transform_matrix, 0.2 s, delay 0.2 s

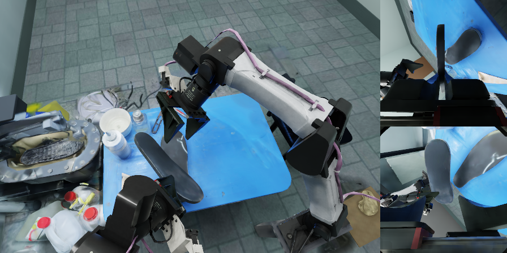R 343 -5 377, -13 69 -71, 19 -69 -70, 86. L 244 51 330, 29 -65 -70, -23 66 -71, 8. Camera 115 47 860, 44 -17 -88, -36 -93 0
right matrix: 0.973 0.193 -0.130 0.343 0.229 -0.687 0.690 -0.005 0.044 -0.700 -0.712 0.377; gripper: 0.086
left matrix: -0.929 -0.230 0.290 0.244 -0.368 0.663 -0.652 0.051 -0.042 -0.713 -0.700 0.330; gripper: 0.008

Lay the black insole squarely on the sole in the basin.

right matrix: 0.972 0.202 -0.119 0.349 0.228 -0.705 0.671 -0.015 0.052 -0.680 -0.732 0.374; gripper: 0.087
left matrix: -0.874 -0.261 0.411 0.270 -0.481 0.595 -0.644 0.072 -0.077 -0.760 -0.645 0.397; gripper: 0.000
